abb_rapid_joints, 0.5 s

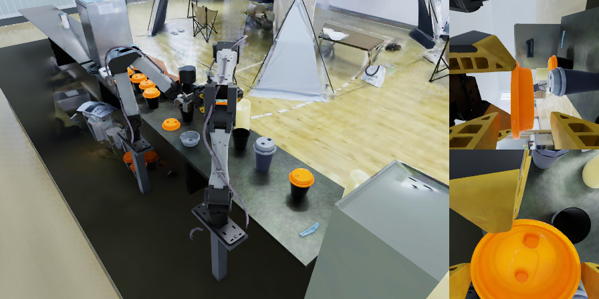R joints 45 108 120 -91 -8 -33, 246 -28 242, 3 24 -97, 98 -18 -2, 88. L joints -26 86 35 50 68 89, 238 24 222, -7 -100 -1, -2 1 -100, 42. Camera -426 -849 852, 51 60 -62, 77 -64 0
T_ROB_R: MoveAbsJ [45.4,107.7,120.2,-91.5,-8.3,-33.3], vmax, fine, tool0;
T_ROB_R: g_MoveTo 88.0;
T_ROB_L: MoveAbsJ [-25.8,86.3,34.8,50.4,68.2,89.2], vmax, fine, tool0;
T_ROB_L: g_MoveTo 42.3;

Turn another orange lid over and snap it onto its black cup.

T_ROB_R: MoveAbsJ [45.4,107.7,120.2,-91.4,-8.3,-33.4], vmax, fine, tool0;
T_ROB_R: g_MoveTo 85.6;
T_ROB_L: MoveAbsJ [-30.3,90.0,38.4,51.6,61.8,89.1], vmax, fine, tool0;
T_ROB_L: g_MoveTo 31.8;
